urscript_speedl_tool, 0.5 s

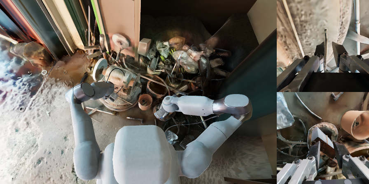R 197 1220 358, -3 99 13, -67 -12 73, 27. L -262 1365 528, -20 97 13, -53 0 -85, 16. Camera 1503, 2 92 40, 100 -2 0

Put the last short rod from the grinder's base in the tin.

speedl(in_tool([0.000, 0.000, 0.000, 0.00, 0.00, 0.00]), a=5) # right
rq_move(188) # right
speedl(in_tool([-0.003, 0.002, 0.000, 0.00, 0.00, 0.00]), a=5) # left
rq_move(213) # left
